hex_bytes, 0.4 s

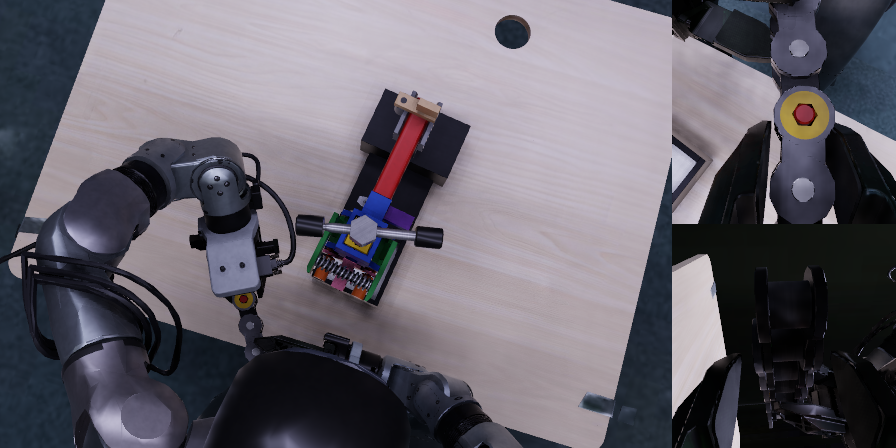R -80 961 27, -96 -4 29, 4 -100 1, 47. L -105 959 84, 9 74 -67, -99 -3 -17, 26. Camera 1082, 0 99 17, 100 0 0

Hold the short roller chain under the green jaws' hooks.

8038028598008008006D18088008027F17FC7FFFFF
